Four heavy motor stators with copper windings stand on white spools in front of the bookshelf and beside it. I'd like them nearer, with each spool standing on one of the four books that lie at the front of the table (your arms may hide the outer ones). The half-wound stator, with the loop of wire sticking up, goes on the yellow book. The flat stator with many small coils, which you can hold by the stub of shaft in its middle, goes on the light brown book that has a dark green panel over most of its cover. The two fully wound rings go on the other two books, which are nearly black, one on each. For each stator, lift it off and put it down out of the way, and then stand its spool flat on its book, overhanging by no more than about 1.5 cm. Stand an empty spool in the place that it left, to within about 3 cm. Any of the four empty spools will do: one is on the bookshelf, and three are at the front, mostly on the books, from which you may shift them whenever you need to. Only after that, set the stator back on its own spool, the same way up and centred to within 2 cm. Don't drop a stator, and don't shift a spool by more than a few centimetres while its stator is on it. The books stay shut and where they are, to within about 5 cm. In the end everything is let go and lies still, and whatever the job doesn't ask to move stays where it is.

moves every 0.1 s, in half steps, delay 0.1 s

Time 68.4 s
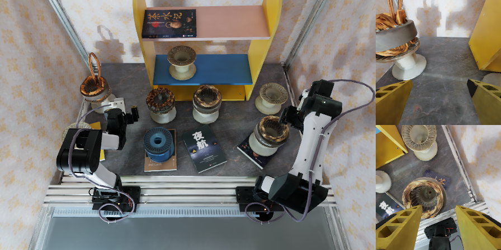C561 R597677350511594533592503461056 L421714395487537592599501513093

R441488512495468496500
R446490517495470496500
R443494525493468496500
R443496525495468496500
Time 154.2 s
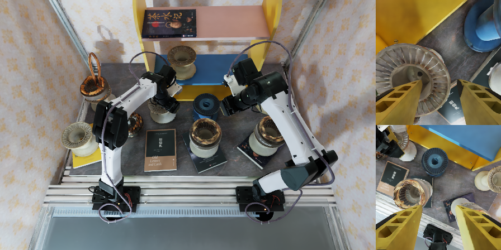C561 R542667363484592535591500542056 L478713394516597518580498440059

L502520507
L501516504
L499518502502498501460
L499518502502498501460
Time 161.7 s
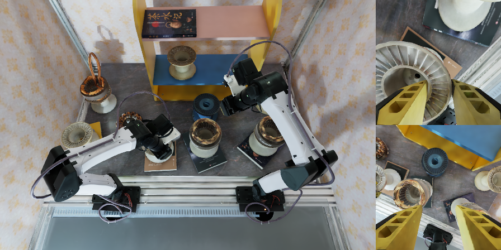C561 R542667363484592535591500542056 L474711337521596515563498422037

L502508501500500500522
L502506501500500500520
L499508497
L497508495
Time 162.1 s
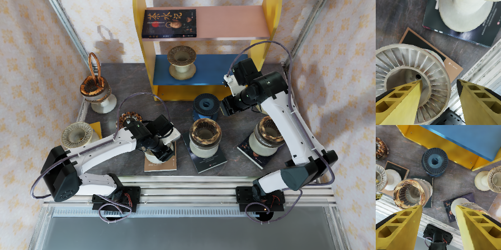C561 R542667363484592535591500542056 L474711338522596517563499422057

L497506495
L494482494
L491458490
L484426484498500499500
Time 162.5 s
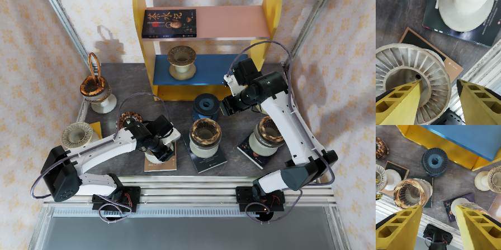C561 R542667363484592535591500542056 L474711338522596517563499422057

L480398483502500494500
L474404485505498491500
L463424483505494491500
L437454493501484498500
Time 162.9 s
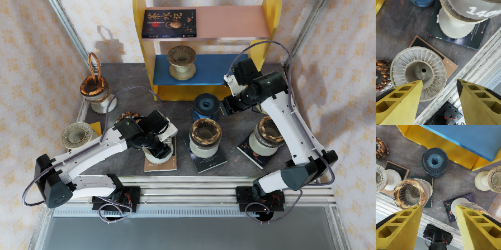C561 R542667363484592535591500542056 L472697336528593522563499422057

L420468506495474503500
L428478513494476504500
L428484513491476508500
L426484513491476508500
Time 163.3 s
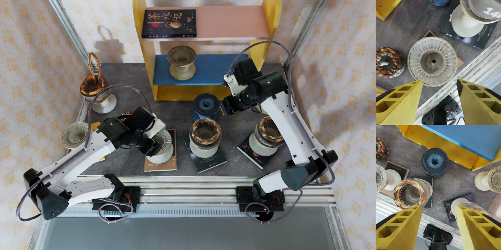C561 R542667363484592535591500542056 L462694338524594526574499432057

L423482516492476506500
L421478515492474504500
L419478515490474505500
L431480510490478503500
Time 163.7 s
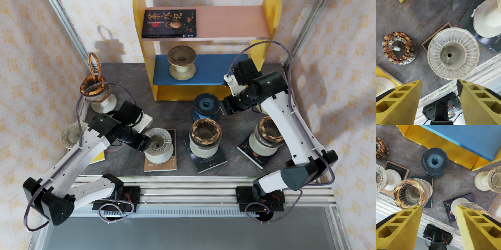C561 R542667363484592535591500542056 L448693343515595527586501449057

L431482510489480502500
L430486512487478502500
L439486511487480502500
L440492514484480499500
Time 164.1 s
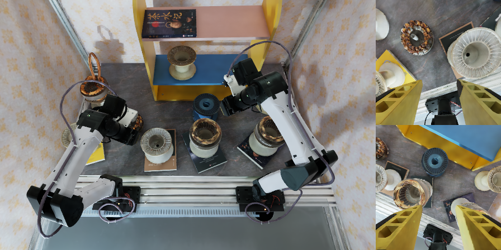C561 R542667363484592535591500542056 L435691347508596528594503466057

L437496512482480498500
L439498513484480497500
L437500510484482497500
L435504510485480495500
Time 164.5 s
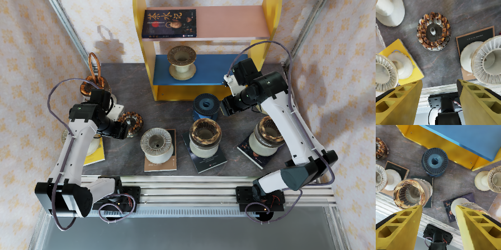C561 R542667363484592535591500542056 L424692350502597524598503481057

L437504510485480495500
L435508512485480493500
L432506515488480492500
L427506517488478492500
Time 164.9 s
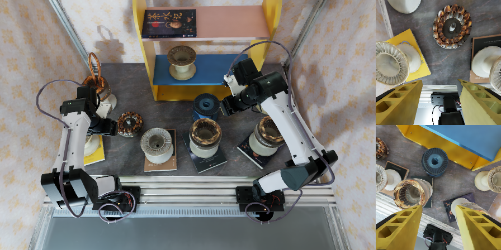C561 R542667363484592535591500542056 L411694352498598518600503498057

L427508522492478491500
L433508522495480490500
L440508522499484491500
L449504525501488492500
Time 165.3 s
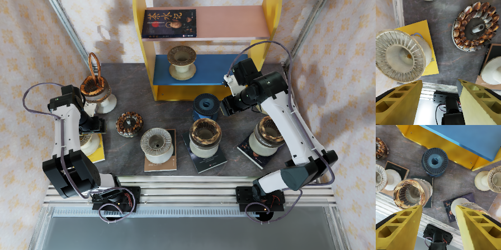C561 R542667363484592535591500542056 L399697353497599512599502514057

L471500524503494492500
L475502523504496493500
L478504520504498493500
L476506519503496492500
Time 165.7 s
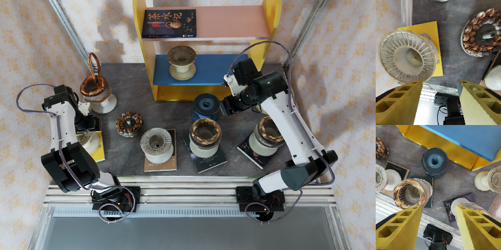C561 R542667363484592535591500542056 L395698355496599512598502519057

L478506520503498492500
L480504521503498492500
L480502521503498492500
L481502519503498492500
